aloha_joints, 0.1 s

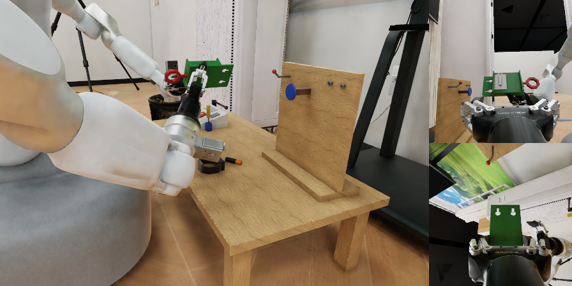R joints -50 40 -35 88 133 -25 -60, 420 -71 461, 52 73 44, 0 52 -86, 70. L joints 14 -46 62 -68 -86 -44 69, 427 15 436, -1 -98 22, -100 1 0, 100. Camera 162 -740 559, 37 85 -36, 92 -40 0
[0.248, -0.806, 1.089, -1.190, -1.495, -0.768, 1.199, 0.99, -0.868, 0.701, -0.606, 1.528, 2.321, -0.435, -1.053, 0.69]

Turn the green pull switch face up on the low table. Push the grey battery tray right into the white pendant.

[0.294, -0.846, 1.009, -1.225, -1.399, -0.730, 1.107, 1.00, -0.867, 0.702, -0.602, 1.528, 2.321, -0.433, -1.055, 0.54]
